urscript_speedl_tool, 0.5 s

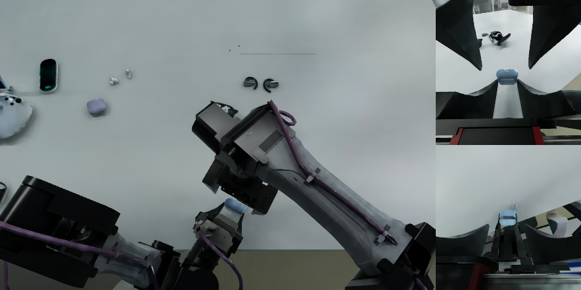R 34 613 184, 5 99 11, 87 1 -50, 86. L 26 661 166, 51 6 86, 86 3 -51, 45. Camera 706, -1 89 45, 100 1 0

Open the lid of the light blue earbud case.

speedl(in_tool([0.000, -0.001, -0.001, 0.01, 0.00, 0.00]), a=5) # right
rq_move(1) # right
speedl(in_tool([0.001, 0.000, 0.001, -0.01, 0.01, 0.00]), a=5) # left
rq_move(173) # left
